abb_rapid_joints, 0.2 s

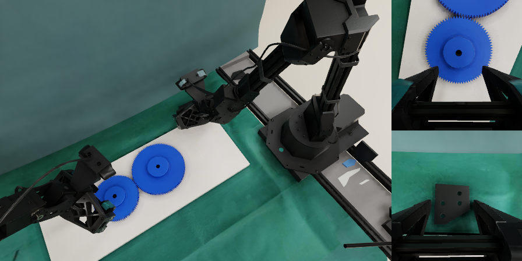R joints -32 13 52 86 -34 -38, 275 -243 14, 69 3 -73, 4 -100 0, 55. L joints 18 3 32 -1 34 1, 120 87 85, 11 -34 -93, -96 -30 0, 56. Camera -116 -33 699, 40 -24 -88, -52 -86 0
T_ROB_R: MoveAbsJ [-32.2,12.7,51.5,86.2,-34.4,-38.5], vmax, fine, tool0;
T_ROB_R: g_MoveTo 55.4;
T_ROB_L: MoveAbsJ [18.1,2.9,31.6,-1.2,33.5,1.4], vmax, fine, tool0;
T_ROB_L: g_MoveTo 56.4;

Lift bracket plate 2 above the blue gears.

T_ROB_R: MoveAbsJ [-32.2,13.2,51.7,86.7,-34.0,-38.9], vmax, fine, tool0;
T_ROB_R: g_MoveTo 51.4;
